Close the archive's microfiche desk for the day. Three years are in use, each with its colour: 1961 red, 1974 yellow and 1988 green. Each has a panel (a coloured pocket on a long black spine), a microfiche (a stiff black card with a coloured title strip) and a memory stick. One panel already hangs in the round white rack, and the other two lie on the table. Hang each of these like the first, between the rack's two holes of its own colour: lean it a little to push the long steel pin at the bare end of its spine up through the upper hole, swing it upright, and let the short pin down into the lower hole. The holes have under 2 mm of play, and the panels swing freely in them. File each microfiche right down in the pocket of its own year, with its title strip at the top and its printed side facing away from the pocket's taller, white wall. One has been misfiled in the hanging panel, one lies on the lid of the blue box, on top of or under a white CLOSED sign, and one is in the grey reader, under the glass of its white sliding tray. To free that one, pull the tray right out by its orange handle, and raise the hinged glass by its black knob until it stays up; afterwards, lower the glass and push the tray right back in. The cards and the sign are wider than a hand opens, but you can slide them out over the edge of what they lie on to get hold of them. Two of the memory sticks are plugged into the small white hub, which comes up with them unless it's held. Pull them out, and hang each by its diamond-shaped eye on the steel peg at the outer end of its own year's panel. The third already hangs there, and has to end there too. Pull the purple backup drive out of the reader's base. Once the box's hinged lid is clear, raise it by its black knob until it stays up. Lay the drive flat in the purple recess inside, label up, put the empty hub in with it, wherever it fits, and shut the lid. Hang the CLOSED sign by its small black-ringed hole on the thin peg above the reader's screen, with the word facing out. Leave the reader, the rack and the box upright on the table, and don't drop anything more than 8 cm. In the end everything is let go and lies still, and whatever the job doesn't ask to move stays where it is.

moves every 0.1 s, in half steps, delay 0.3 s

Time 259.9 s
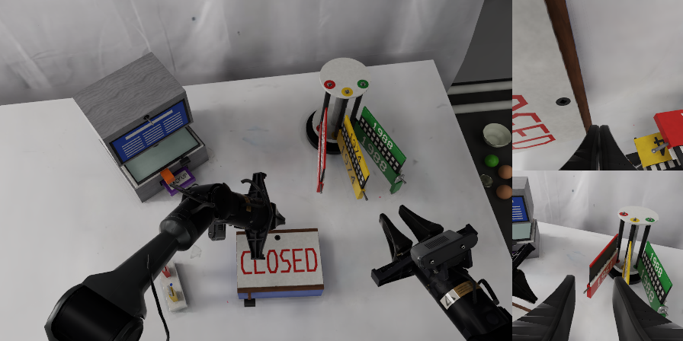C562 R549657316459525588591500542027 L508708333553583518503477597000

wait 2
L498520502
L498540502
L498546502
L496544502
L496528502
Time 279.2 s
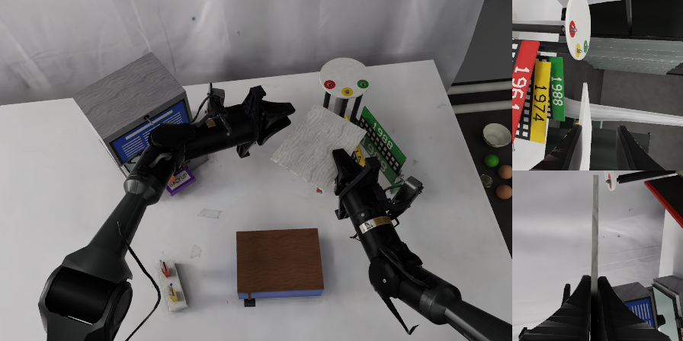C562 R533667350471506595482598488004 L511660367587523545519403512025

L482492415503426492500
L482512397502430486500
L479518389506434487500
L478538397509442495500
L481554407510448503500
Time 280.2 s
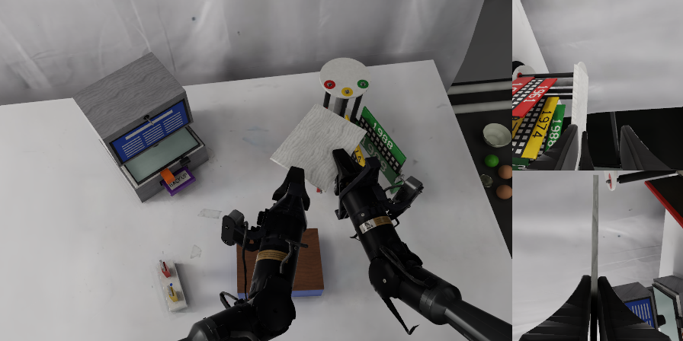C562 R533667350471506595482598488004 L512656331520515597514402513031

L492508503502496504500
L492506503503496504500
L494506503503496506500
L494506501
L498504502
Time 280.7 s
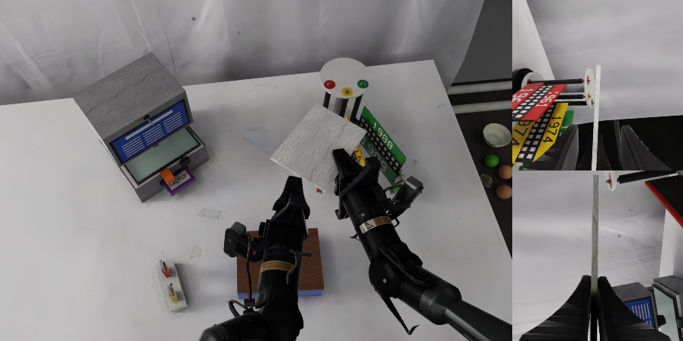C562 R533667350471506595482598489004 L511659330515515598514402513031

hold
hold
hold
hold
hold
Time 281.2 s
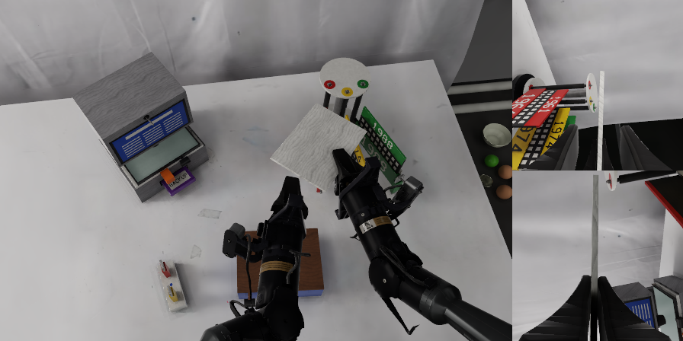C562 R533667350471506595482598489004 L510660330513515598516402513031

L504502517500502500500
L506504535
L510504548502504498500
L509502556
L510498550
L511498544
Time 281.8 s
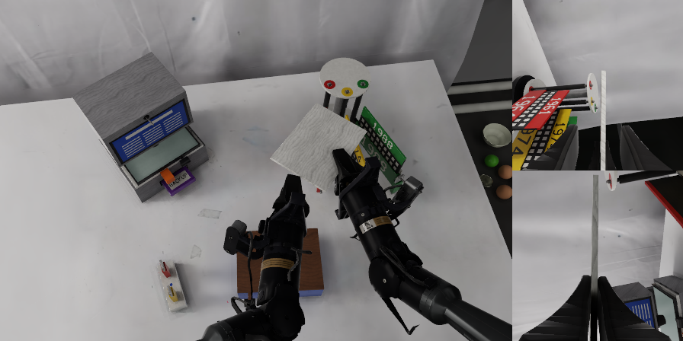C562 R533667350471506595482598489004 L511662333513514598518402512031

L510496533
L507496527
L506494519
L505492511
L503492506
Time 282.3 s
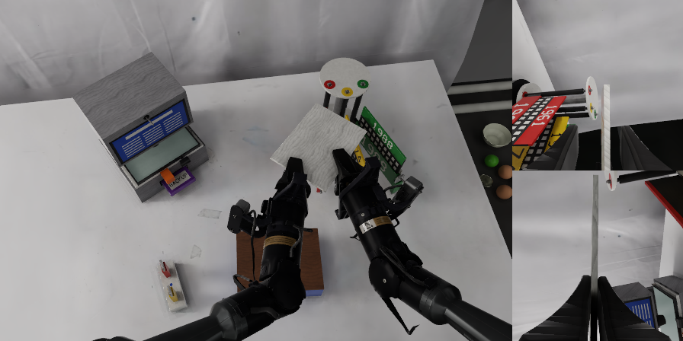C562 R533667350471506595482598489004 L512663341514514598518402511031

L503492504
L502492504498502496469
L502492504498502496469
L502494504500500496483
hold
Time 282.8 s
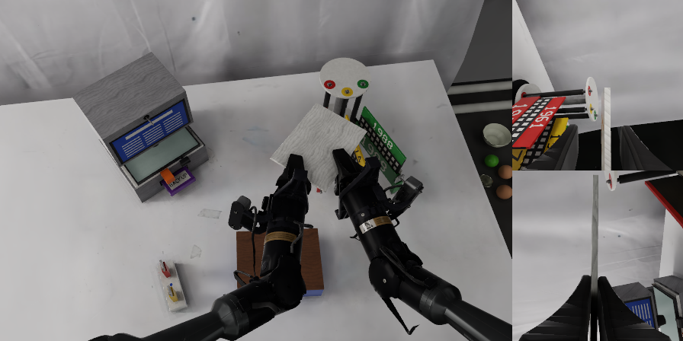C562 R533667350471506595482598489004 L512663342514514598518402511024

hold
hold
hold
hold
hold
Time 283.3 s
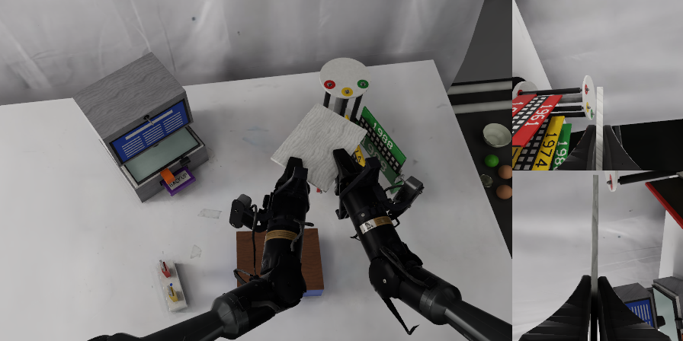C562 R533667350471506595483598489004 L513662343515513598516402511004

hold
R500502500500500502523
R500502500500500502523
R500502500500500500515
L502494496
L502494496
L502494496
L502494496
L502494496
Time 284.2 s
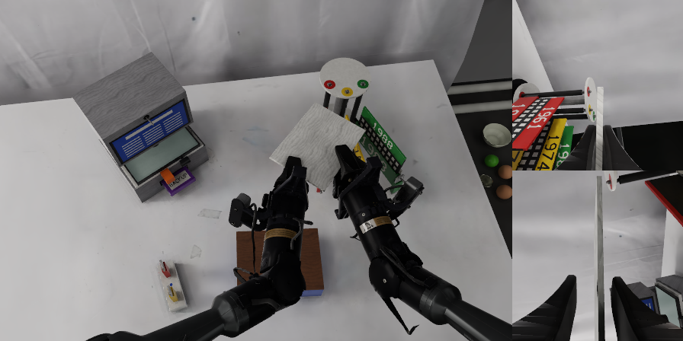C562 R533667350471506596481597488025 L512663344514514598517402511004

L500496498
L498496498
hold
hold
hold
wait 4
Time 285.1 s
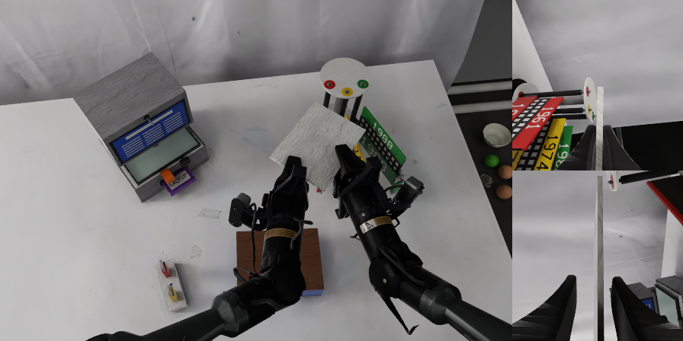C562 R533666350471505596482598489025 L512663344514514598517402511004

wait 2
R504502486 L486510514491502491497
R507500473 L471520527482506482497
R513496461 L449538540468510468497
R517492458 L429552552459510457497
R517492460 L420560549452510448497
R517494462500502500500 L417562540450508446497
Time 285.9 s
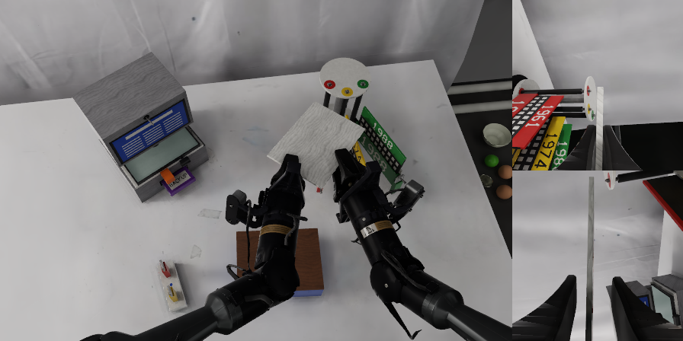C562 R533667347470506595483598489025 L510663345517517597511402516004

R515494461501498492500 L418560528448506443497
R515494460502496486500 L417556520449504441497
R509492461507486463500 L416550512449500437497
R505490460511478441500 L413546506449498435497
R503490460520474422500 L412540497449496435497
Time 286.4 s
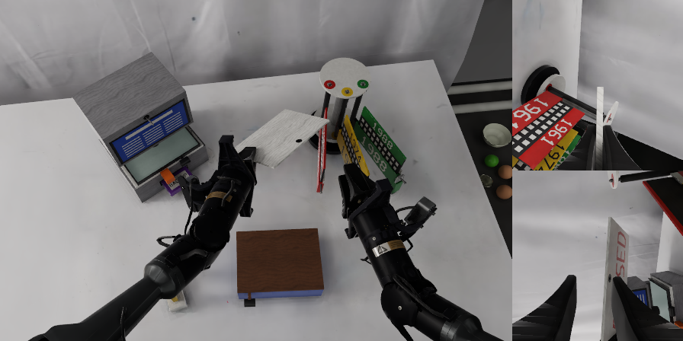C562 R536665339470504595486599491025 L492674355529539587479413545004

R503488460525472410500 L412536491450494433497
R509490461528474405500 L413532483449492435497
R513490459530476405500 L414530479451492436497
R515486463528480415500 L414528476452490434497
R516484470525482424500 L415528474454488434497
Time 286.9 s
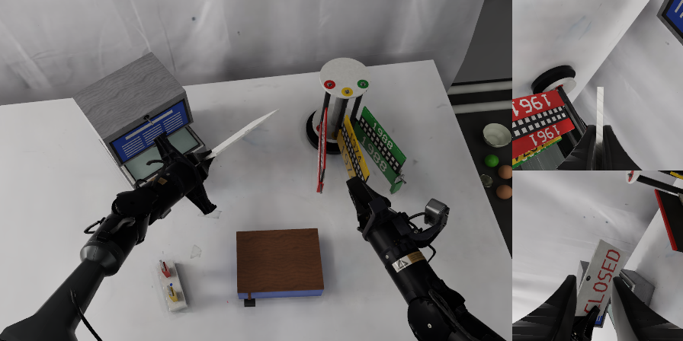C562 R538662331458508591531595505025 L471681357544550575445449566004

R526484465531484413500 L417530470454488434497
R537482458537484396500 L419528468454486434497
R543484459535486397500 L432524480463490443497
R545486463529490407500 L443520489471496454497
R537488474520494432500 L461518507484504470497
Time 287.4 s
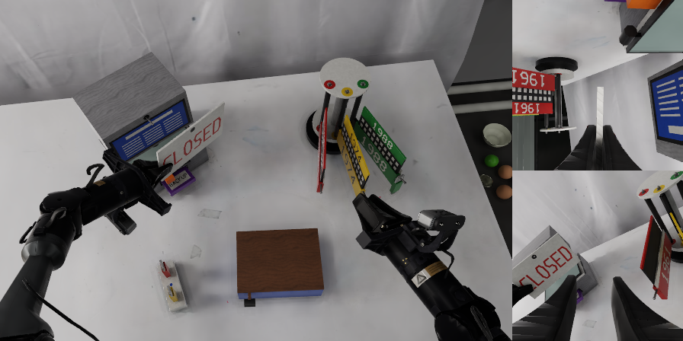C562 R540660324453516587572563527025 L453685353556550566427491568004

R532492482514498451500 L471512521492510481497
R521494490507500475500 L486506516495510487497
R513494494503500490500 L495504505497506492497
R506492497 L502502498497504492497
R504492497 L502502498497502492497
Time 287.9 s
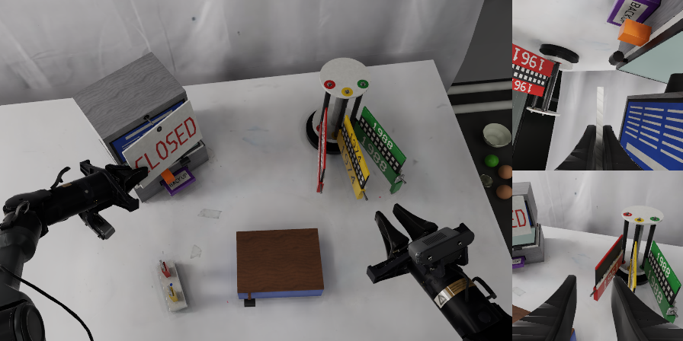C562 R548657317458524587590503542025 L440689353565545561426522564004

R502492496 L502502498497502492497
R502494498 L502502498497502494497
R502494498 L502500498497502494497
R500496498
hold
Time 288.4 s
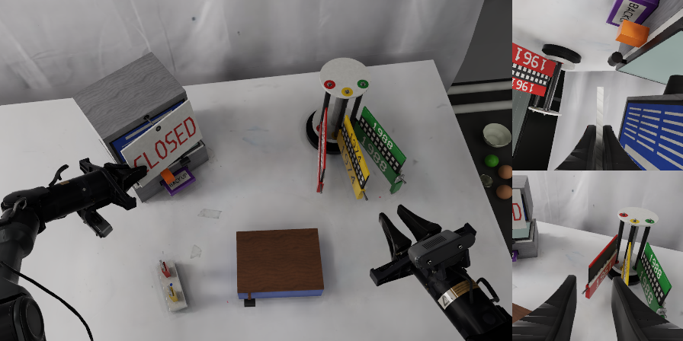C562 R549657316459525588590499543025 L440689353567545559428523565004

hold
hold
hold
L496498503502498500497
L489498507
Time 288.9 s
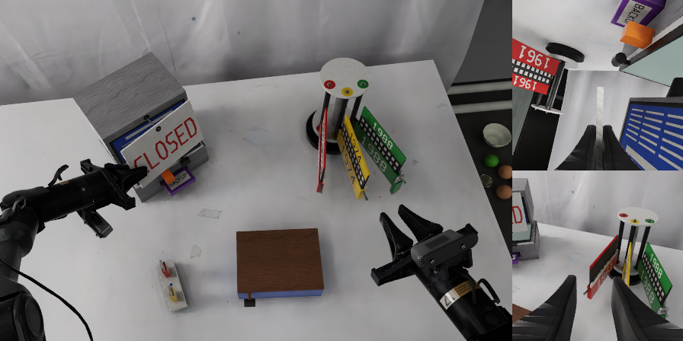C562 R549656316459525588591501542025 L440689353569544558429526565004

L491498505
L493498505
hold
hold
hold
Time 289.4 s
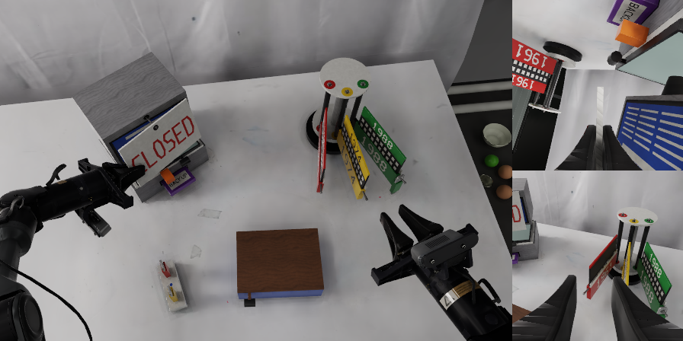C562 R549656316459525588591501542025 L439689354568544559428525564004

hold
hold
L498500502502500500497
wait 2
L497500506
L493502511
L493502511
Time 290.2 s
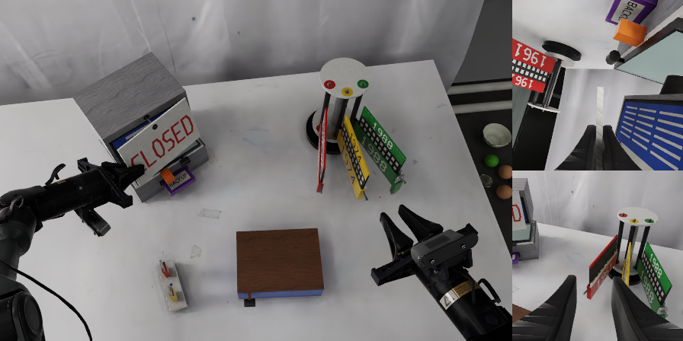C562 R549656316459525588591500542025 L438689354568543559428525564004

L495502505
hold
hold
hold
L495502507
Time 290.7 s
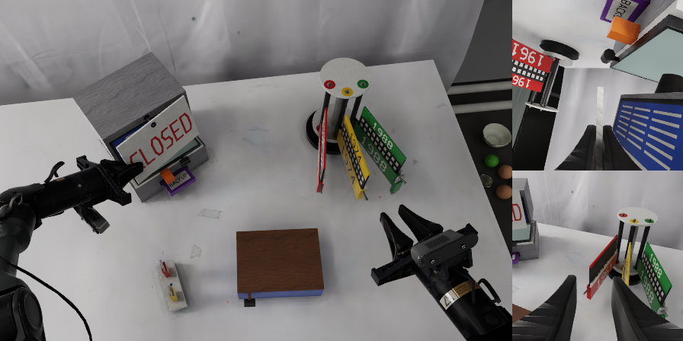C562 R549656316459525588591500542025 L438690356568543559428525565004

L490504513502502502497
L488504515502504500497
L488504513502506500497
L493502507
L498502504
hold
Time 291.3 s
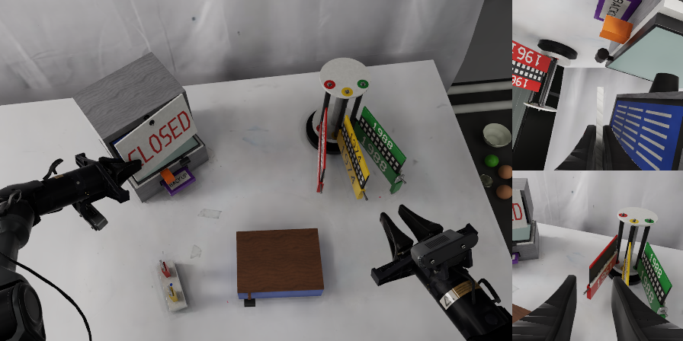C562 R549656316459525588591500542025 L436690358569542559429525565004

hold
hold
hold
L500500500500500502526
L500500500500500502526
L500500498500500500518
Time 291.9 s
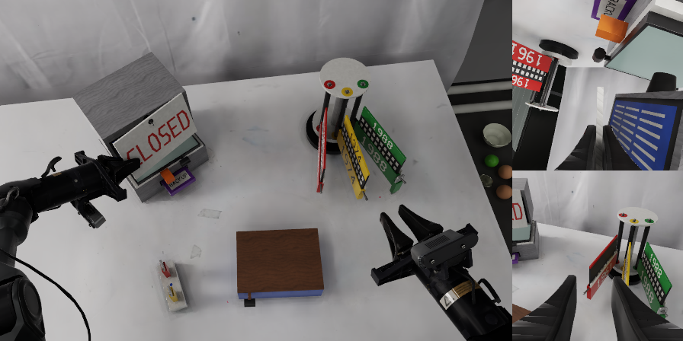C562 R549656316459525588591500542025 L435690359570542558430525567004

hold
hold
hold
hold
hold
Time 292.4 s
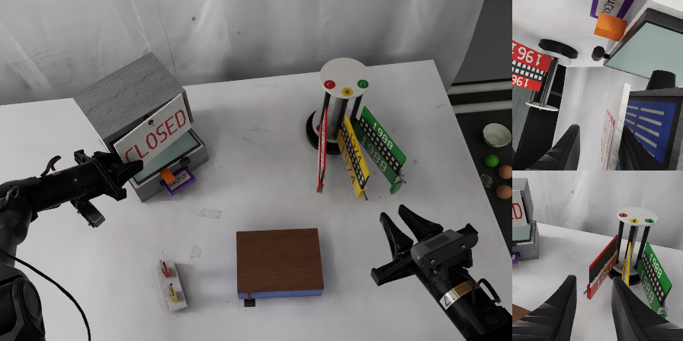C562 R549656316459525588591500542025 L435690359570542558430524567028

hold
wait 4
R482514514501494492518 L489492491500498502500
R462526528502488484518 L478486481
R429548540503476474510 L469482476500496502500
R404564545506468465500 L467482474500496502500
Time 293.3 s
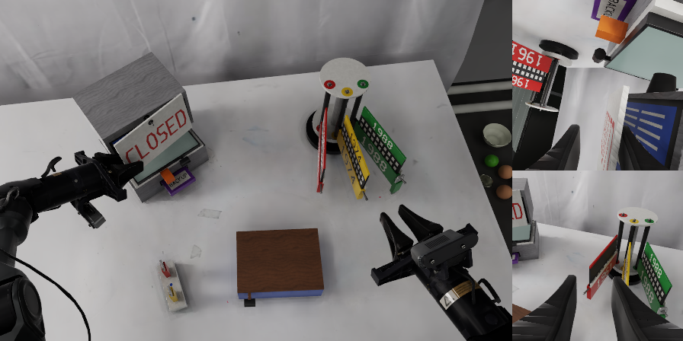C562 R549656316459525588591500542025 L435691359570542558430525567028

R383576536509458463500 L464480467500494504500
R372580527511452463500 L458478463502492504500
R376576513510452469500 L477480459508500521500
R383570504507450475500 L497482459514510538500
R384570494502448480500 L519484458523522561500
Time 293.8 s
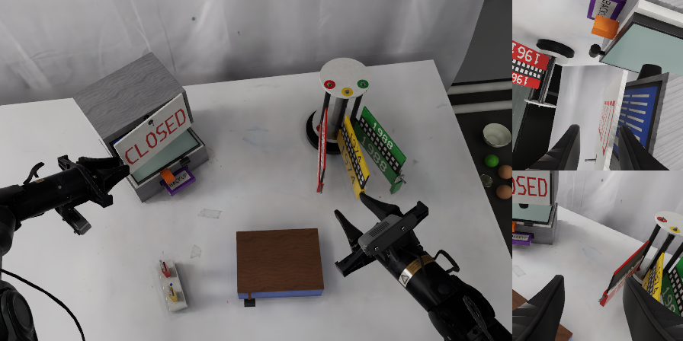C562 R532666324448532579579484559043 L429686354567543561427522565028

R377566485500444486500 L533488458529530576500
R372570474493440489500 L538490456532534582500
R375570469491442493500 L536490456534538585500
R380570463487442494500 L532488455536538583500
R384572458484440496500 L529486457539540581500
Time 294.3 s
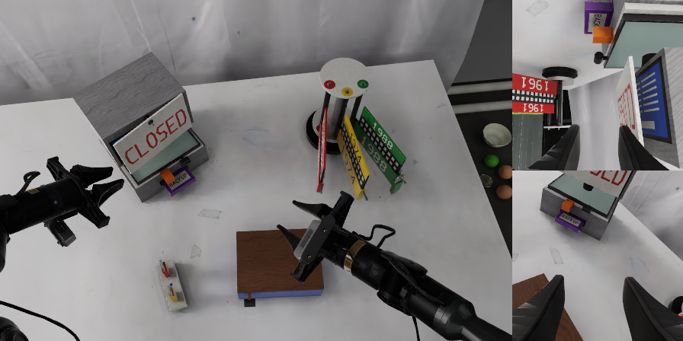C562 R508682325430541558549469581043 L431681344558555560433489574028

R389574452480440498500 L527482457540542581500
R394576445478440499500 L525480459542544582500
R401576440474440499500 L523478458543546580500
R407576438472440501500 L521476458543546578500
R419572438472442501500 L521474458545546578500
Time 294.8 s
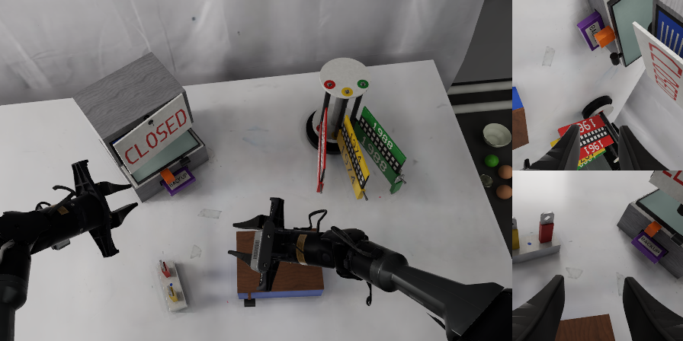C562 R484697318415548521511476596043 L439678333543567561477443579028

R431570439472444499500 L521472458547548576500
R450554450476456499500 L521468460547548576500
R467542460480468498500 L521466460549548574500
R485524474486482498500 L521464460552548573500
R496512485492492499500 L521464460554548571500
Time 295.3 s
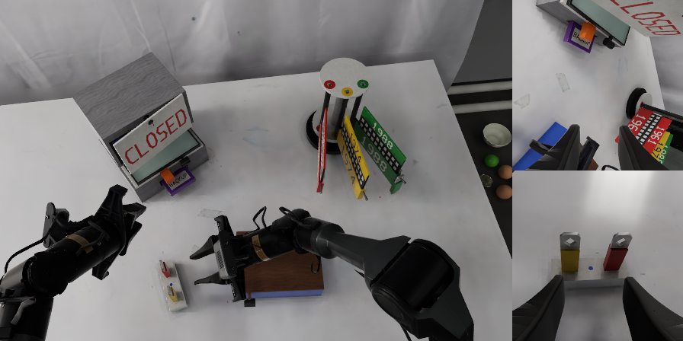C562 R465711308415548478471493595043 L446673322530567568537426556028

R501506494 L523462460556548571500
R500504496 L525458461558548569500
R500504496 L525456459560548570500
R500504496 L525456457563548566500
R500504498 L525456459561544560500
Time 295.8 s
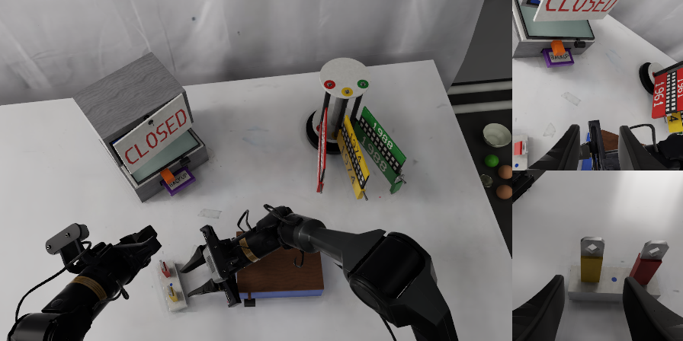C562 R462715303418547466461499592043 L451668311527556578583445511028

L525458461560540556500
L519464472547530542500
L515468480538522533500
L511474491524512517500
L508480499515506508500
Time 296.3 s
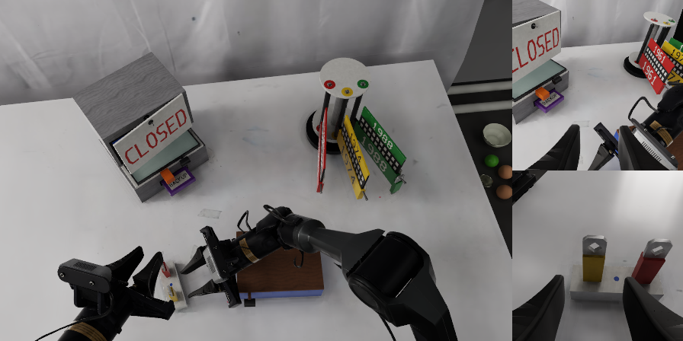C562 R462716303419547465460499592043 L456662301535537586594488467028

L506484503510502501500
L503484504508502499500
L504486502506502497500
L506486503506502497500
L504488502504500497500
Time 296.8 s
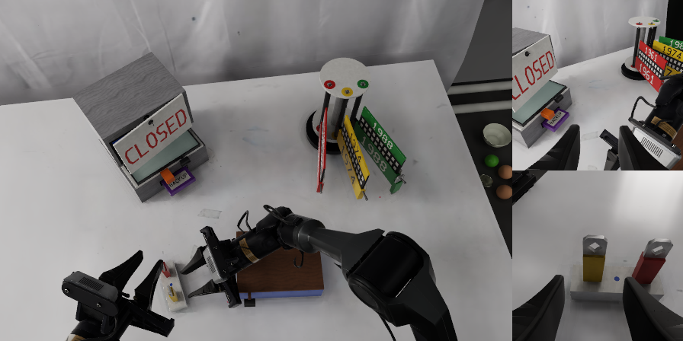C562 R462716303419547465460500592043 L457660299537532587592503460028

L502492502
L500496502
hold
hold
hold
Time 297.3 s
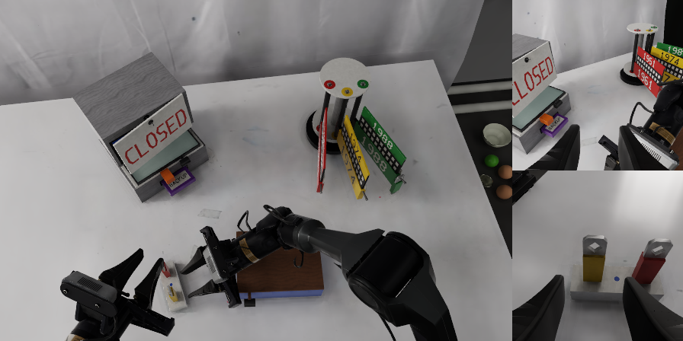C562 R462716303419547465460500592043 L457659299538529588592503460028

hold
hold
hold
R481512492
R464524484
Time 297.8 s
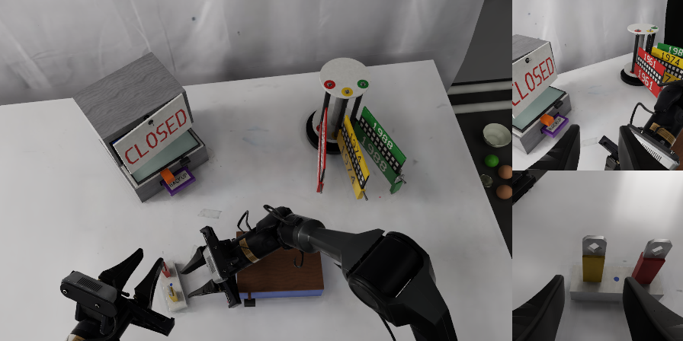C562 R462716303419546465460500592043 L457659299537529588592503460028

R452530480
R450530482
R459522489
R468516494
R482510502
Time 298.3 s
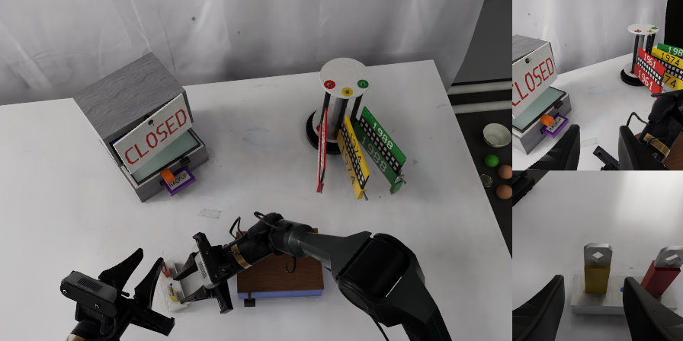C562 R457719300419546464460502592043 L457658299537529588592503460028

R491506505
R495504507
R497502508
R497502506504500500460
R497502506504500500460
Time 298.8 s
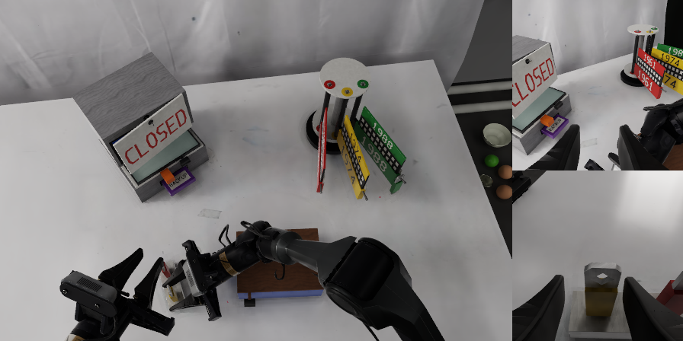C562 R452722298419546464460502592043 L457658299538529588592503460028

R499502506504500500471
R500502504502500498481
R500500502502500498481
R500500502502502500481
hold
